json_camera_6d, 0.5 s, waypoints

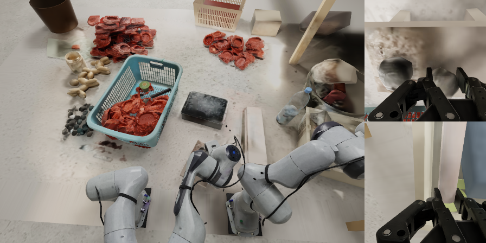R 1049 250 971, 6 70 71, 32 -69 66, 24. L 112 232 1058, -25 31 92, -46 79 -40, 40. Camera 1167, -1 -53 -85
{"right": {"position": [1.049, 0.250, 0.971], "rotation": [-0.947, -0.185, 0.264, 0.317, -0.685, 0.656], "gripper": 0.024}, "left": {"position": [0.112, 0.232, 1.058], "rotation": [0.852, 0.520, 0.051, -0.461, 0.794, -0.397], "gripper": 0.040}}

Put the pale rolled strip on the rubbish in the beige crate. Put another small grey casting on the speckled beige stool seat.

{"right": {"position": [1.047, 0.273, 1.007], "rotation": [-0.947, -0.182, 0.264, 0.315, -0.685, 0.657], "gripper": 0.000}, "left": {"position": [0.114, 0.231, 1.047], "rotation": [0.854, 0.519, 0.040, -0.460, 0.788, -0.409], "gripper": 0.058}}
